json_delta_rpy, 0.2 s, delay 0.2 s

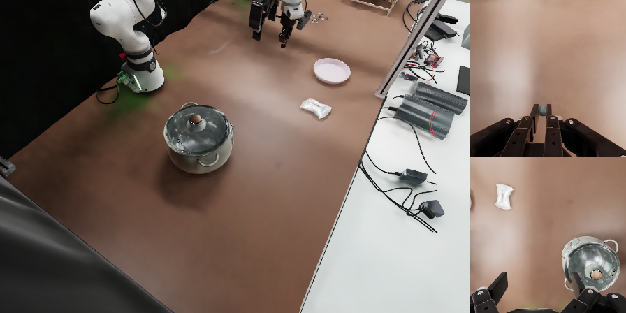R 580 -527 464, -6 7 -100, 4 -100 -7, 88. L 453 29 65, 1 -1 -100, 1 -100 1, 14. Camera 857 -1143 855, -28 47 -84, 85 52 0

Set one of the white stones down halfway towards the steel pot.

{"left": {"position": {"x": 0.1, "y": -0.4, "z": -10.3}, "grip": 0.00}}
